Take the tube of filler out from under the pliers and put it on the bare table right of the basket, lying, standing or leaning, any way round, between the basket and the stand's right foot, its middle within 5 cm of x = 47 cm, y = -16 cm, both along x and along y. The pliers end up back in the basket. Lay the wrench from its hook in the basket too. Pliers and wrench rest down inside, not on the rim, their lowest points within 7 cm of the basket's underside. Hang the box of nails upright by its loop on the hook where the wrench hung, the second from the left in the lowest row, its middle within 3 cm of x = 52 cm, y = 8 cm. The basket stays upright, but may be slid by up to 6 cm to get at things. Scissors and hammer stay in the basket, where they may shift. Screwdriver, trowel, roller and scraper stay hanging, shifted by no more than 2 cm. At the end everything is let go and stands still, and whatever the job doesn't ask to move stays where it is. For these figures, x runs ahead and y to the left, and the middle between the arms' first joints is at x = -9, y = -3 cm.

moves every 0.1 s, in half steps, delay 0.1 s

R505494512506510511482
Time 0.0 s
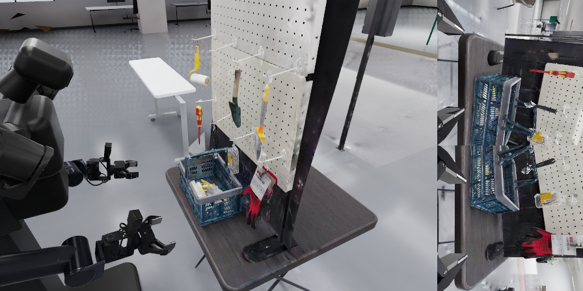C532 R462689413580525555554513417107e354637342 L410697511594518529531485406107e307639449

R513486525511520521482
R513474536514522523486e512508505
R515474537514522523500e520512502
R513474539515520522500
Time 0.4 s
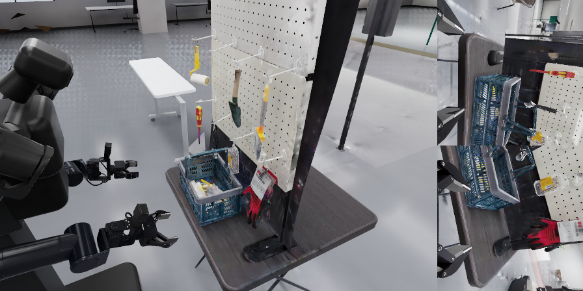C532 R464688417583534545537526411089e355638344 L410697511594518529531485406107e307639449

R513474539515520522500
R515474537514522523500e533522514
R516474539514522523500e543524512
R515474540514520521500
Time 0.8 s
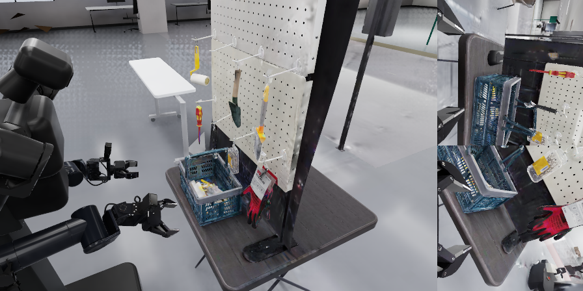C532 R467684423582546534515540410089e360641348 L410697511594518529531485406107e307639449

R515474540514520521500
R515478540514522523500e552524523
R518478540515522522500e562524521
R516482539514522521500
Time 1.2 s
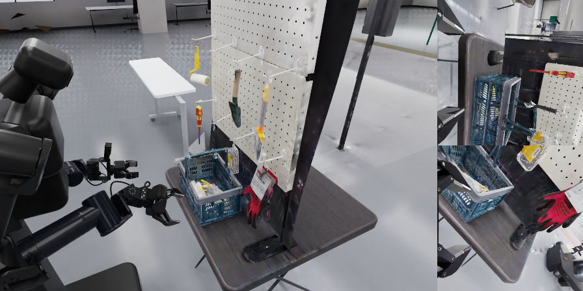C532 R469681430577558525491550414089e369646353 L410697511594518529531485406107e307639449

R513486539512522522500
R512488543514522523500e567516531
R514488545515522522500e574514529
R514492545514520521500
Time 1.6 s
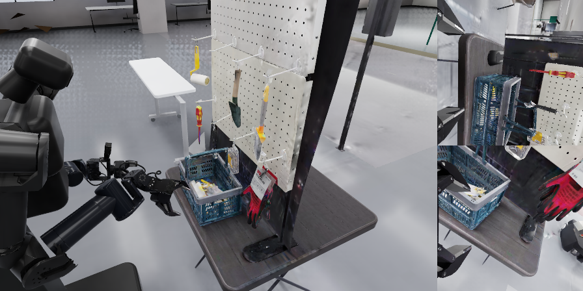C532 R471679437569570518466554423089e381649359 L410697511594518529531485406107e307639449

R512494543512520522500
R511498545514522523500e577502537
R511500548514522523500e583498537
R511504548511520521500
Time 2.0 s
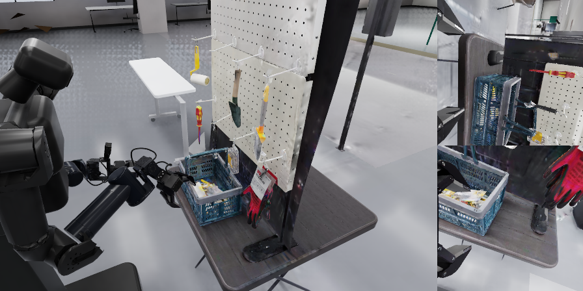C532 R473680445558580515444553436089e394650367 L410697511594518529531485406107e307639449

R511506548511522521500
R507508546512520522500e576482539
R508504539509516517500
R510502528506512511500
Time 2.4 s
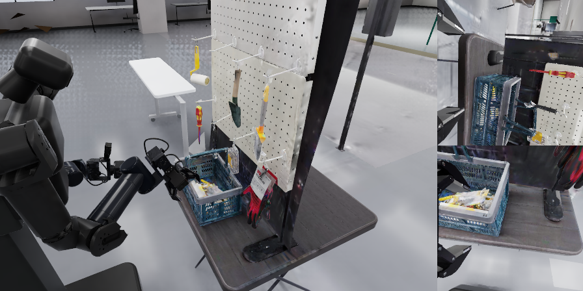C532 R474682454546588514426547451089e408648375 L410697511594518529531485406107e307639449

R502502518505506507500
R504500514503506506500e534488510
R501504517503508508500e535486512
R508500515503506506500
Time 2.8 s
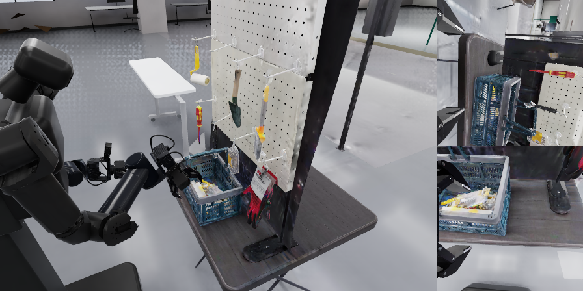C532 R474683457541590515420543458089e414645379 L410697511594518529531485406107e307639449

R502502515503506506500
R502502515505508507500
R504500517505506507500
R503498511
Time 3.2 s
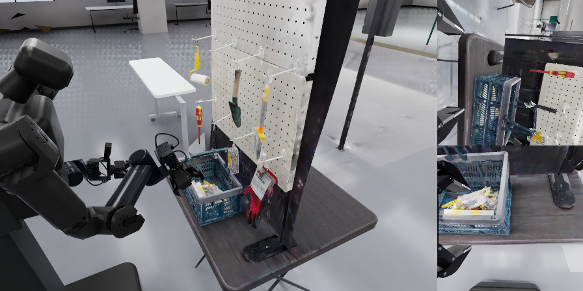C532 R475684460537592515416540463089e418643381 L410697511594518529531485406107e307639449

R503496506e521490500
Re517492499
R504498498
R500500500
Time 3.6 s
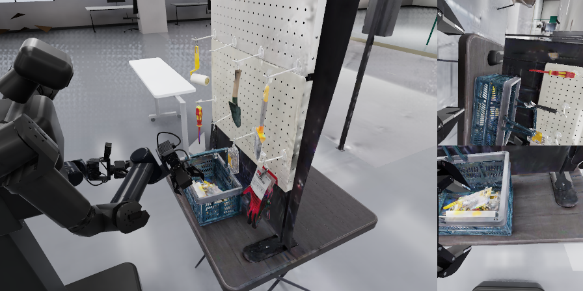C532 R475684461536592516415539464089e422642382 L410697511594518529531485406107e307639449

hold
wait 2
R503516503500502500460
R506534505500502500460
R505542507499502501460
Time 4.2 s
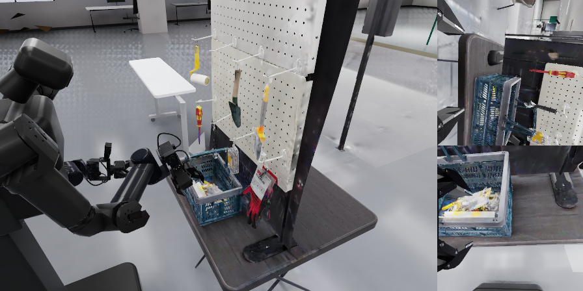C532 R476686462537592516415540465068e422642383 L410697511594518529531485406107e307639449

R504542504499502501460e517490508
R506520503499502499463
R506502497499500499476
R498498493500500500490
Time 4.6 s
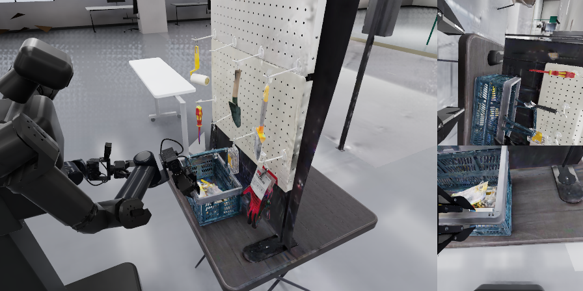C532 R477692462536592515415539466018e423641383 L410697511594518529531485406107e307639449

R494500486500500500493e526494480
R490500478500500500493e531492471
R492498474499498499493
R490500478
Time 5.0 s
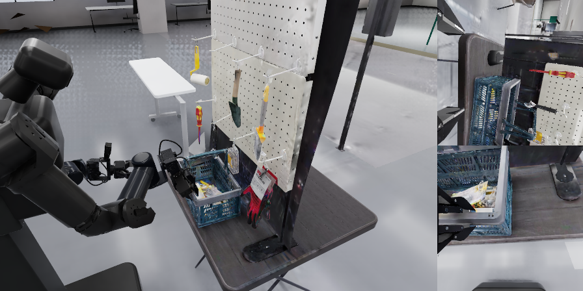C532 R475692459535592515414538466017e427640380 L410697511594518529531485406107e307639449

R494500489
R495500490e521492489
R494500486e523490486
R495500485
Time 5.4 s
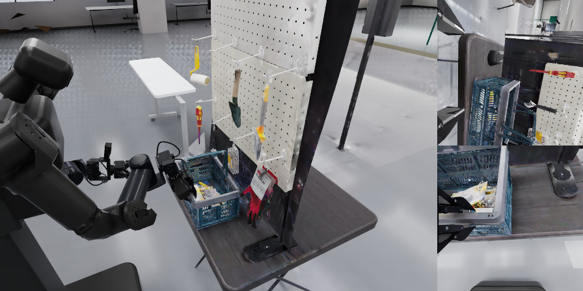C532 R474692457536592515414539466017e429640377 L410697511594518529531485406107e307639449

R494500486
R492500485
R495502488
R498502496e511494497
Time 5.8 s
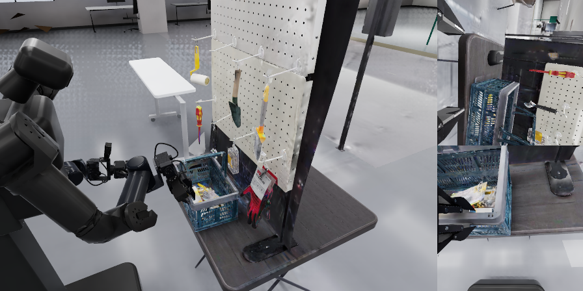C532 R472692454536592515414539465017e430639374 L410697511594518529531485406107e307639449

Re511494499
hold
hold
hold
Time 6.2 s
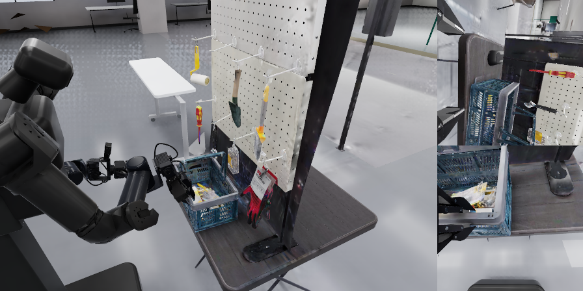C532 R472692454536592515414539466017e432639374 L410697511594518529531485406107e307639449

R500478497499500499532
R501456499499500499532
R509446508501500499523
R512448511503500500507
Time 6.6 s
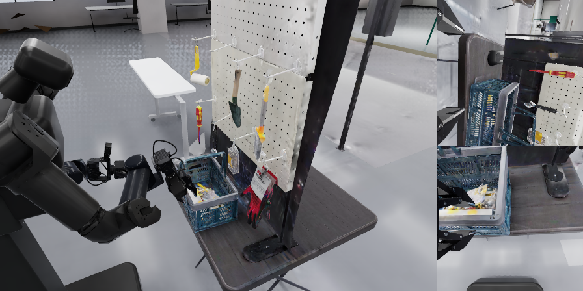C532 R472687453536592514414538465044e434637374 L410697511594518529531485406107e307639449

R525464517500498503500
R534478522496496504500
R531486520e529472521
R525490517500500503500e528474517
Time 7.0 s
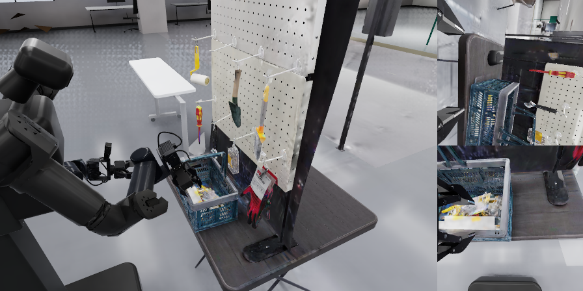C532 R476682456533594513414535463048e439633376 L410697511594518529531485406107e307639449

R523492516499498501500
R521496513
R516496512500500503500
R515496511e519478512
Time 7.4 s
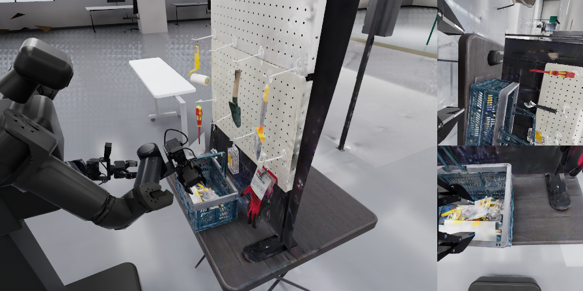C532 R480682458531594512414533462048e442630379 L410697511594518529531485406107e307639449

R516494512499500501500e523474513
R518492510
R513496509499498501500
R505496507
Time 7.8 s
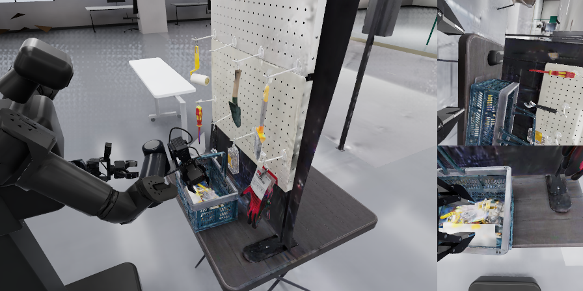C532 R483682460530595511413531461048e445627381 L410697511594518529531485406107e307639449

R504494504e509490502
R502496504e509490502
R503494503
R501496501
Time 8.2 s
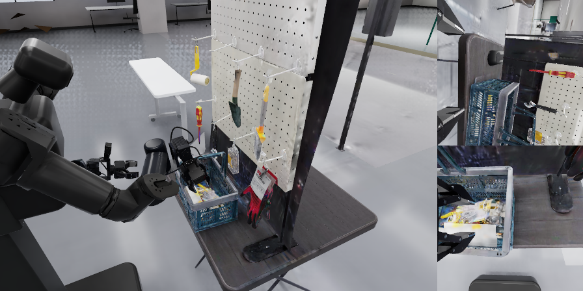C532 R483682460529595511413531461048e446625382 L410697511594518529531485406107e307639449

R501496501
hold
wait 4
R509526490500502503500
R519554479499502504500
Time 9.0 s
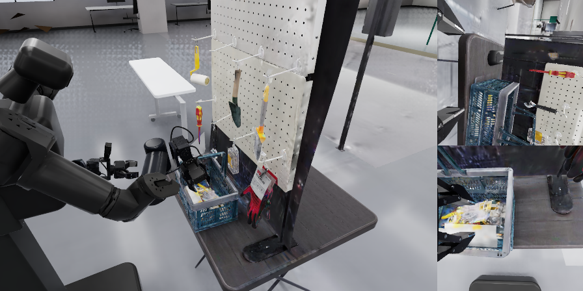C532 R484682461529595512413531461048e446625382 L410697511594518529531485406107e307639449

R516556474497502506500
R515558484
R519566493500502503500
R511558494
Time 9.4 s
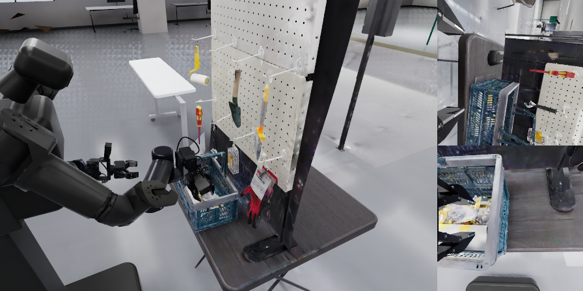C532 R488693457527596511412529462048e443628380 L410697511594518529531485406107e307639449

R508556500
R513562506e489500527
R507554504e491498525
R511540502
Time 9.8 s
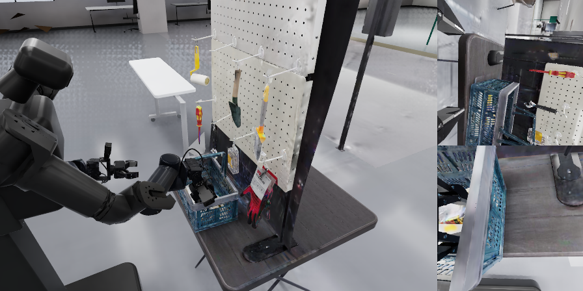C532 R491705458526596511412528462048e440630384 L410697511594518529531485406107e307639449

R509538505
R507534501
R504524501
R501520501
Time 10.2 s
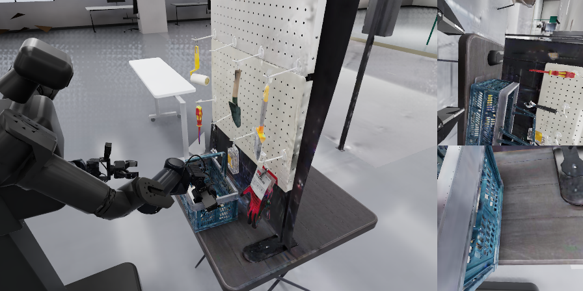C532 R493712458526596511412528462048e438629388 L410697511594518529531485406107e307639449

R502518504
R503516503
R503514503
R503514503e505488515
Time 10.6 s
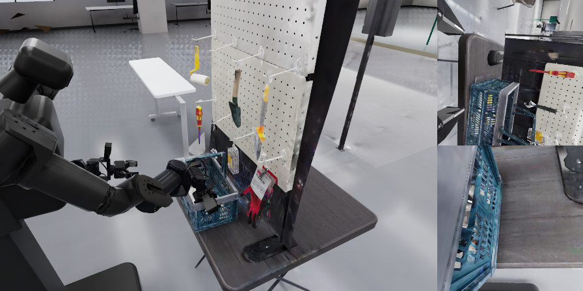C532 R494715459526596510412528462048e437629391 L410697511594518529531485406107e307639449

R501516501e508486515
R507510501
R503508500
R497508497497500500495
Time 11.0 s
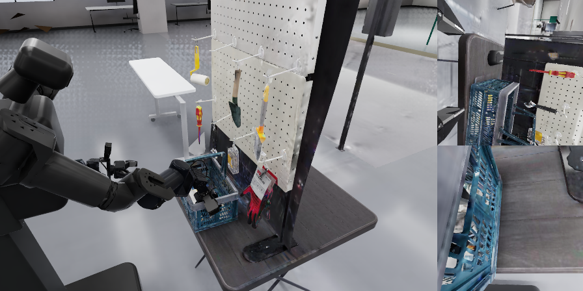C532 R495717460526596511412529463049e439627393 L410697511594518529531485406107e307639449

R496508496499500501495
R497508494
R495508493
R495508493
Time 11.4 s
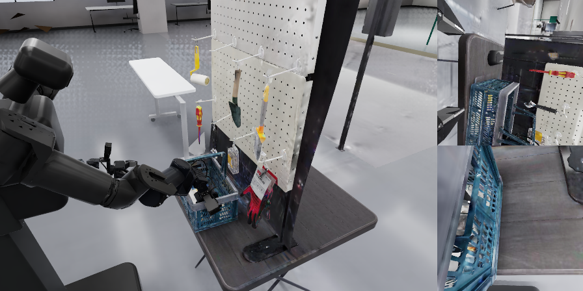C532 R495717460527596511412529463046e440625394 L410697511594518529531485406107e307639449

R495508493
R494508495
R494508495499500501494
R495508493499500501494
R493508493499500501489
R493510493499500501489
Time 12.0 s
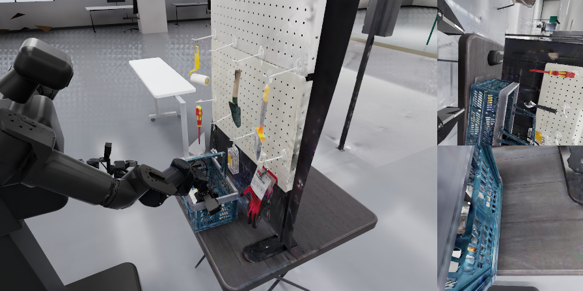C532 R495717460527596511412529463040e440625394 L410697511594518529531485406107e307639449

R493510493497500503489
R493510493497500503489
R494508495499500501489
R496508496500500500489
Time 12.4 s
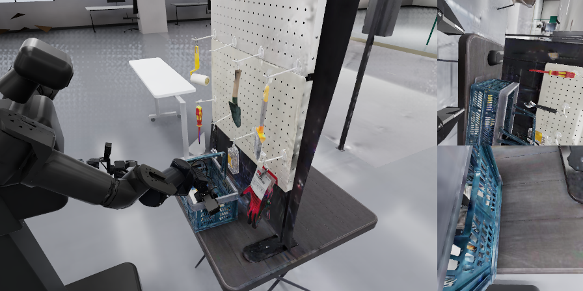C532 R495717460526596511412528463029e440625394 L410697511594518529531485406107e307639449

R496508496499500501494
R496506496499500501494
R496504496499500501494
R497502497500500500504
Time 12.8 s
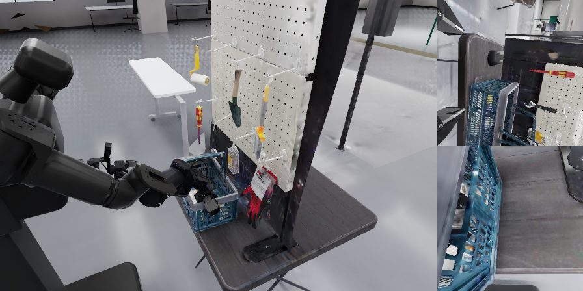C532 R495718459526596511412528463028e440625394 L410697511594518529531485406107e307639449

R497502497
hold
hold
hold
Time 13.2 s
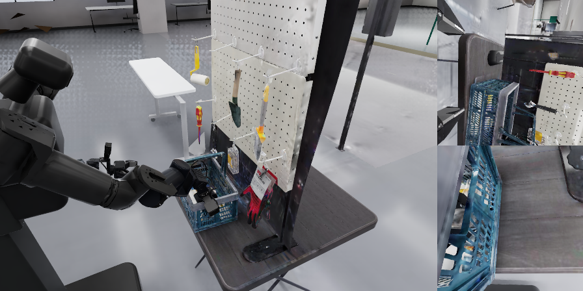C532 R495718459526596511412528463028e440625393 L410697511594518529531485406107e307639449

R497472500
R496440499499500501500
R502420507
R505414512
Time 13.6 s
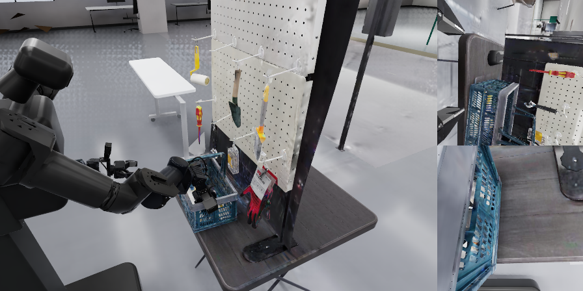C532 R493712457524597509411525463029e443625389 L410697511594518529531485406107e307639449

R505416510501496496500
R505420507500494494500
R507432507499486489500
R509442505498480487500
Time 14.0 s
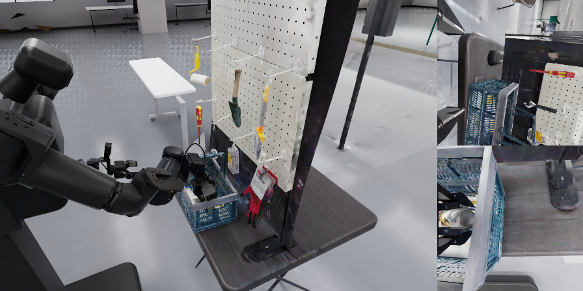C532 R492697457525596508412526460028e449621383 L410697511594518529531485406107e307639449

R507452501495476485500
R510454504496472480500
R507460504495470482500
R507460501495468482500
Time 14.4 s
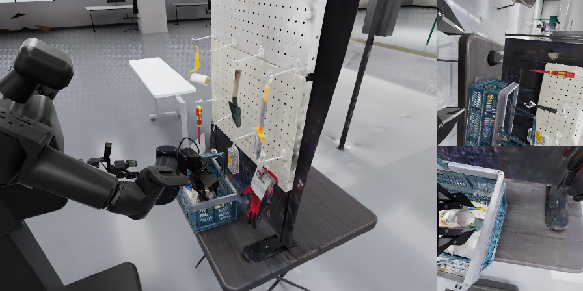C532 R493690456533594509424533444028e453617378 L410697511594518529531485406107e307639449

R509460502493468481500e517484469
R507460501493468481500e515484471
R503464503495470482500
R507462501495470482500
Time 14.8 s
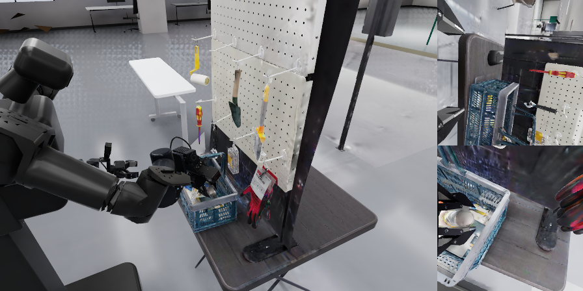C532 R493683455543590513443537427028e457614372 L410697511594518529531485406107e307639449

R506460503495468482500
R507458501495468482500
R507460501495468482500
R509458502495470479500
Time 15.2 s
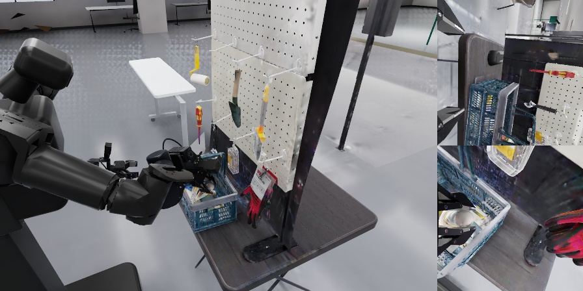C532 R494677454549585518466538414028e461608366 L410697511594518529531485406107e307639449

R506458503495470479500
R504460504495468482500
R506472503498482490500e505488480
R506482505501496496500e500500492
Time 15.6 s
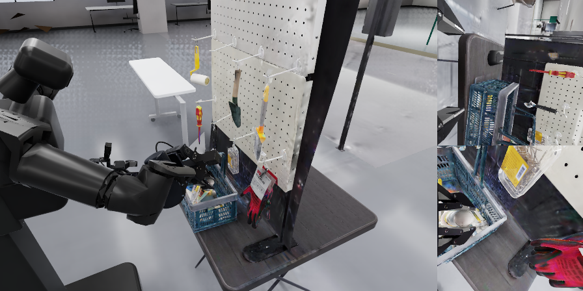C532 R495672454555580525489536408028e463603361 L410697511594518529531485406107e307639449

R500490508
R502490507
R502490507
R503490508
R502492507
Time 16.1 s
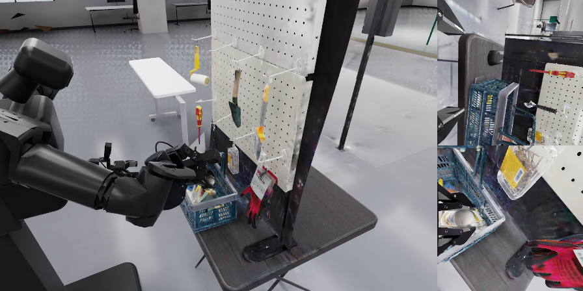C532 R495671454555579525490536407028e463603360 L410697511594518529531485406107e307639449

R500494506
R500496503
R500496503
hold
